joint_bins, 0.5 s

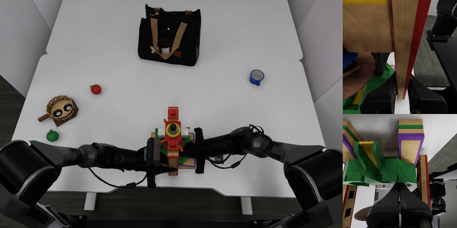R joints 21 102 -40 84 44 42, 229 -37 86, 0 77 -64, -100 0 -1, 0. L joints -36 100 -31 68 -49 -27, 182 -9 100, 0 -87 -48, -100 -3 5, 15. Camera -3 -9 848, 44 1 -90, 3 -100 0

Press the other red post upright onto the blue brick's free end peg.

128 128 128 128 128 128 0 131 121 129 140 129 116 0
